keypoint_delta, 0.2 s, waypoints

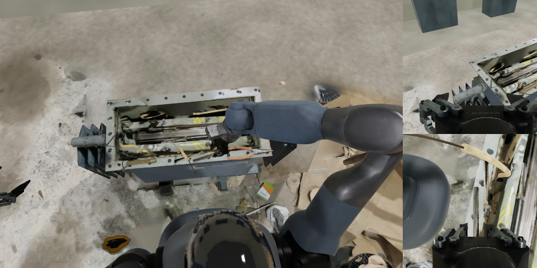R 46 967 277, -24 97 -10, -32 1 95, 29. L -556 750 151, 31 60 74, 92 0 -38, 103. Camera 1658, 0 94 35, 100 0 0

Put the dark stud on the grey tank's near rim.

R516410524518500441478500563
